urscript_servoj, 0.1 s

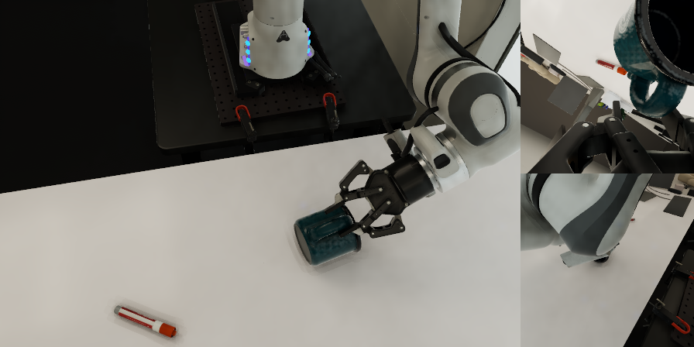R joints 33 29 -10 -125 -63 109 115, 500 -10 132, 14 -89 -43, 77 37 -51, 44. Camera 836 -219 816, -55 12 -82, 21 98 0
servoj([0.5781, 0.5110, -0.1766, -2.1782, -1.0966, 1.9074, 2.0081])
rq_move(127)

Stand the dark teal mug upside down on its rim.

servoj([0.5979, 0.5021, -0.1806, -2.2127, -1.0851, 1.9065, 2.2827])
rq_move(126)
